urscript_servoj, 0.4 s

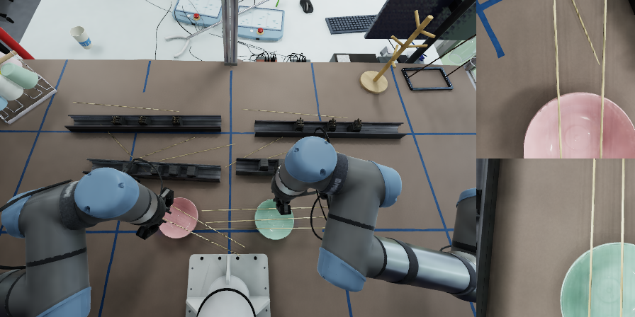R joints 23 -62 124 -110 104 160, 293 -148 171, 0 1 -100, -100 -5 0, 24. L joints -17 -112 -130 -73 -101 -142, 236 181 171, 0 0 -100, 90 -44 0, 24. Camera 164 -16 808, 37 -2 -93, -1 -100 2
servoj([0.3946, -1.0789, 2.1568, -1.9133, 1.8231, 2.7988]) # right
rq_move(185) # right
servoj([-0.2929, -1.9463, -2.2762, -1.2774, -1.7691, -2.4862]) # left
rq_move(184) # left

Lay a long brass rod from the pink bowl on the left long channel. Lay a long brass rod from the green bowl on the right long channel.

servoj([0.3664, -1.0130, 2.1208, -1.9470, 1.8022, 2.8534]) # right
rq_move(184) # right
servoj([-0.2583, -2.0174, -2.2487, -1.2399, -1.7357, -2.5377]) # left
rq_move(186) # left
